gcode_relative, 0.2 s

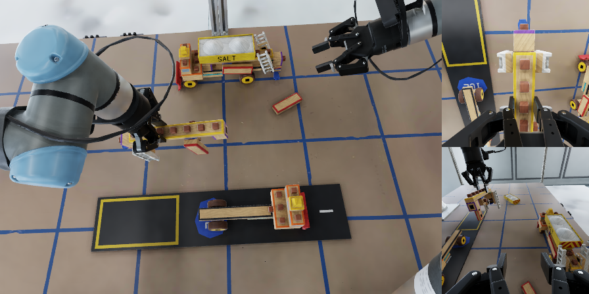R 647 -240 262, 0 88 -47, 100 -1 0, 53. L 484 132 244, 13 -19 -97, 99 -2 13, 31. Camera 197 -27 807, 40 4 -92, -3 -100 -6

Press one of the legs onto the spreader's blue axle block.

T1 G91 G1 X0.0 Y0.0 Z0.0 A0.0 B0.0 C0.0 S53.1
T2 G91 G1 X-12.8 Y15.9 Z-5.5 A2.4 B-0.8 C-6.4 S0.2
